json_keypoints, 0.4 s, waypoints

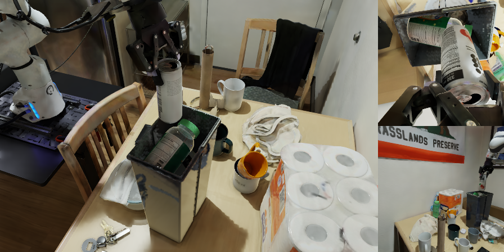R 653 -216 511, 33 -12 -94, 28 96 -2, 58. Camera 871 -717 891, -23 68 -70, 95 33 1
{"arm": {"points": [613.6, -201.6, 623.3, 642.4, -253.4, 512.0, 664.4, -178.9, 510.1]}}

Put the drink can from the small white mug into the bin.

{"arm": {"points": [651.2, -277.8, 619.0, 677.2, -328.1, 506.4, 702.1, -255.0, 506.0]}}
